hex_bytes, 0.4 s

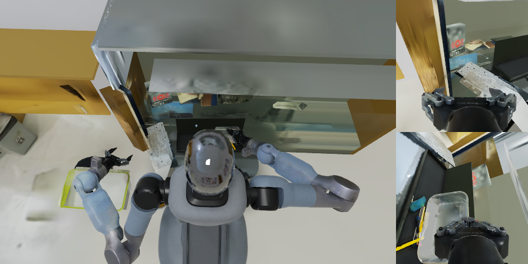R 170 1187 638, -58 42 70, -1 -86 51, 2. L -413 1185 501, 34 57 75, 91 0 -40, 103. Camera 1354, 0 89 46, 100 0 0

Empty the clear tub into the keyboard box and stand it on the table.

77C761730B1A8179F8FFF800800800800800800000
